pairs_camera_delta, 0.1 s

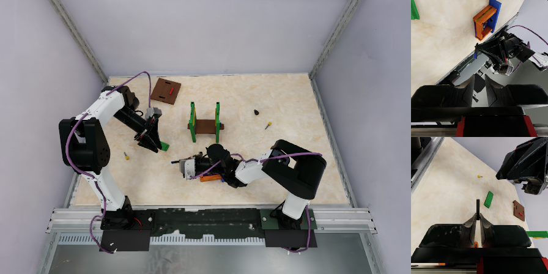R -96 99 828, -95 -1 31, -1 -100 -6, 7. L -180 38 786, 73 58 36, 65 -44 -62, 25. Camera 862, -3 -48 -88

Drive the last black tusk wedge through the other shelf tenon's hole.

R: position x=+14 y=-27 z=-21 rotation rx=+7.2 ry=-1.4 rz=+15.8 grip=-7 | L: position x=+14 y=+2 z=+3 rotation rx=-11.0 ry=-1.1 rz=-11.7 grip=+1
